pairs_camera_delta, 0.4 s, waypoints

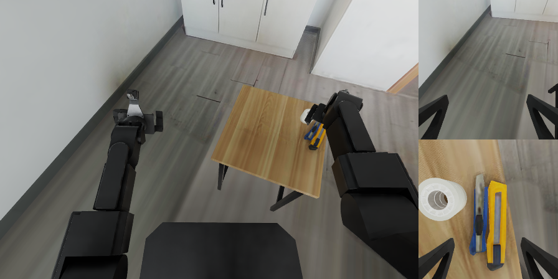R 409 -42 681, 16 34 93, 82 48 -32, 83. L -225 -90 642, -6 -49 87, 100 3 9, 99. Base. Camera 628, -2 -50 -87

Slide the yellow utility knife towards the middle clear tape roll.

R: position x=+5 y=+12 z=+18 rotation rx=-0.5 ry=-0.1 rz=+0.2 grip=+1 | L: position x=+0 y=+0 z=+0 grip=-1 | base forward=+0 left=+0 turn_left=+0.0
